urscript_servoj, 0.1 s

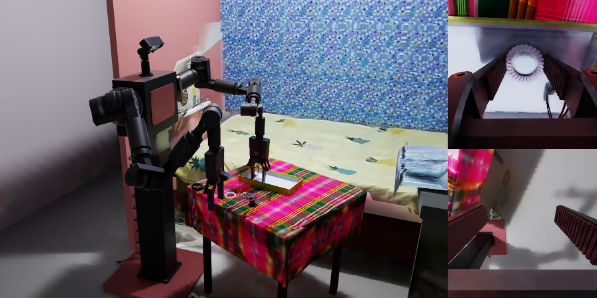R joints -69 60 125 -110 45 141 17, 451 -434 137, 2 0 -100, -1 -100 0, 86. L joints 4 74 -5 -69 -90 76 27, 474 97 17, 0 -1 -100, -98 22 0, 52. Camera 930 -1681 847, -32 88 -34, 94 34 0
servoj([-1.2036, 1.0446, 2.1811, -1.9277, 0.7899, 2.4649, 0.2911]) # right
rq_move(0) # right
servoj([0.0622, 1.2902, -0.0924, -1.2007, -1.5653, 1.3325, 0.4696]) # left
rq_move(100) # left

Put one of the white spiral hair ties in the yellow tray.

servoj([0.0592, 1.2940, -0.0870, -1.2058, -1.5566, 1.3346, 0.4593]) # left
rq_move(62) # left
